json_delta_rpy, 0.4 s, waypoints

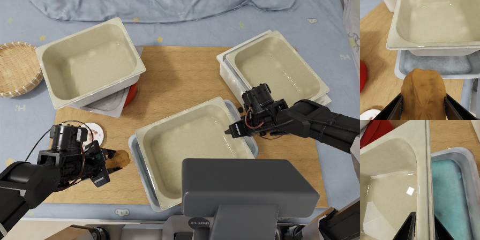R 314 -120 170, 3 41 -91, 34 -86 -38, 16. L 217 248 200, 16 -37 -92, -92 -40 0, 44. Camera 178 52 763, 29 0 -96, -1 -100 0

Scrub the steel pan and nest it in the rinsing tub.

{"right": {"position": {"x": 7.6, "y": 10.9, "z": 46.5}, "rotation": {"roll": 3.5, "pitch": -2.2, "yaw": 0.0}, "grip": 0.00}, "left": {"position": {"x": 0.0, "y": -0.2, "z": 1.0}, "rotation": {"roll": -0.2, "pitch": -0.3, "yaw": -0.2}, "grip": 0.29}}
